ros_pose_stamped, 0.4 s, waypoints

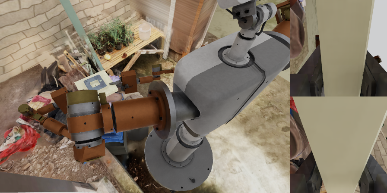R 480 263 487, 31 95 0, 13 -5 99, 20. L 513 432 491, 5 -100 -5, 13 -4 99, 20. Base. Camera -99 361 1300, 44 -25 -86, -49 -87 0
right_pose: {position: {x: 0.4805, y: 0.2634, z: 0.4873}, orientation: {x: 0.158, y: 0.688, z: 0.706, w: 0.064}}
right_gripper: {position: 0.0196}
left_pose: {position: {x: 0.5132, y: 0.4320, z: 0.4907}, orientation: {x: 0.722, y: 0.066, z: -0.026, w: 0.689}}
left_gripper: {position: 0.0196}
base: {forward: 0.0000, left: 0.0000, turn_left: 0.000}

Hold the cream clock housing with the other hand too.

right_pose: {position: {x: 0.4829, y: 0.2462, z: 0.4711}, orientation: {x: 0.173, y: 0.685, z: 0.706, w: 0.049}}
right_gripper: {position: 0.0146}
left_pose: {position: {x: 0.5159, y: 0.4147, z: 0.4749}, orientation: {x: 0.725, y: 0.080, z: -0.040, w: 0.683}}
left_gripper: {position: 0.0000}
